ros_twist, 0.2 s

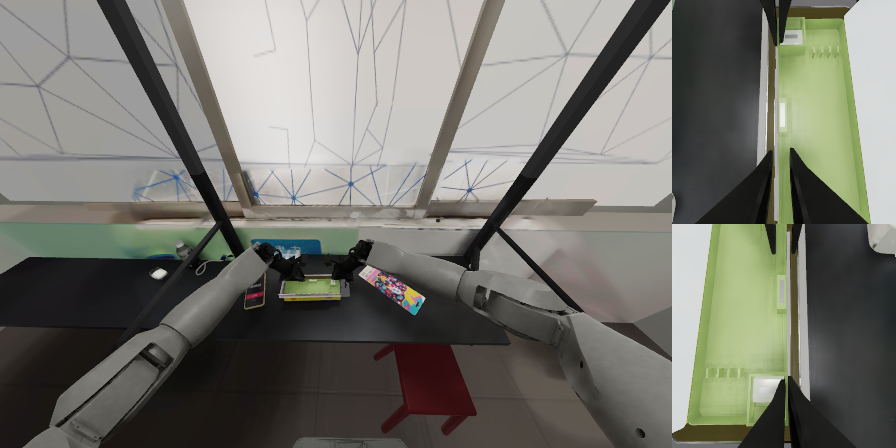R 630 75 40, -4 58 -81, 100 4 -1, 3. L 622 210 50, 2 -60 -80, -100 -2 -1, 15. Base. Camera 154 60 746, 77 1 -64, 1 -100 0

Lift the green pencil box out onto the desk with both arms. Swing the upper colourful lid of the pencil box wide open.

right_twist: {linear: {x: -0.009, y: 0.001, z: 0.000}, angular: {x: -0.01, y: 0.02, z: 0.01}}
right_gripper: {position: 0.000}
left_twist: {linear: {x: 0.003, y: 0.005, z: -0.035}, angular: {x: 0.03, y: 0.05, z: 0.02}}
left_gripper: {position: 0.000}
cmd_vel: {linear: {x: 0.000, y: 0.000}, angular: {z: 0.00}}
